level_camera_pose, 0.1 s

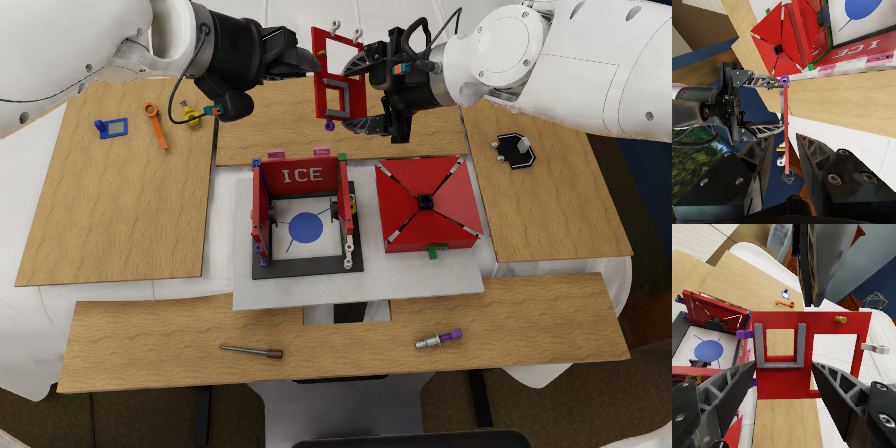R 24 478 443, -72 62 31, -6 -50 87, 65. L -44 416 440, 68 61 39, -73 61 31, 26. Camera 735, 0 90 44, 100 0 0
R506620361428562531494450587065 L489604360568561539427561531026

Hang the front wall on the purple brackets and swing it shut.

R506620361428562531494450587023 L491605361569561540427562531027
